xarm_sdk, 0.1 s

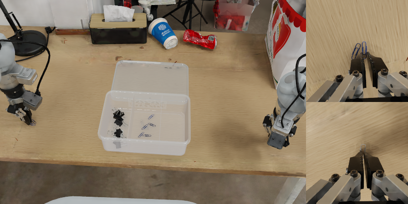R 617 -386 11, 24 -11 -97, 43 90 0, 6. L 646 406 11, 1 0 -100, -97 23 -1, 6. Camera 8 -15 865, 66 1 -75, 4 -100 1
right.set_servo_cartesian([616.7, -386.3, 10.9, 179.9, 15.0, 154.7])
right.set_gripper_position(54)
left.set_servo_cartesian([646.1, 405.7, 11.3, -179.5, 0.3, -103.3])
left.set_gripper_position(50)

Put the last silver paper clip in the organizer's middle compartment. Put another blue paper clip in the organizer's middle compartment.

right.set_servo_cartesian([614.4, -387.2, 35.0, 180.0, 14.9, 154.8])
right.set_gripper_position(0)
left.set_servo_cartesian([643.8, 406.7, 35.3, -179.7, 0.4, -103.1])
left.set_gripper_position(0)
